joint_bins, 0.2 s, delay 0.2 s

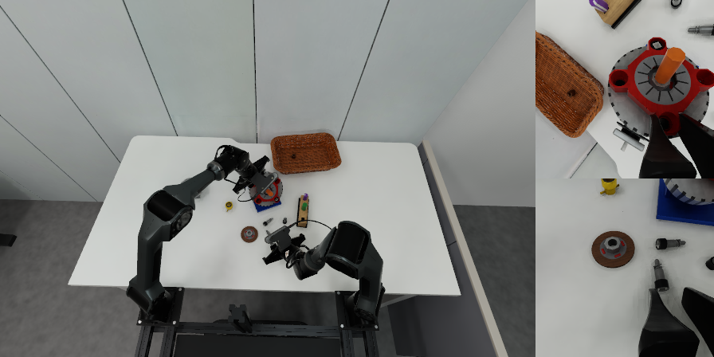R joints 63 111 -24 42 -41 -15, 215 -53 37, 59 39 -71, 56 -83 0, 29. L joints -33 121 -98 -7 53 104, 406 19 145, 22 -27 -94, -66 67 -35, 24. Camera -117 -13 1014, 52 -1 -85, 2 -100 2

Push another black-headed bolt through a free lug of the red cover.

128 128 127 128 129 128 77 128 128 128 128 128 128 0
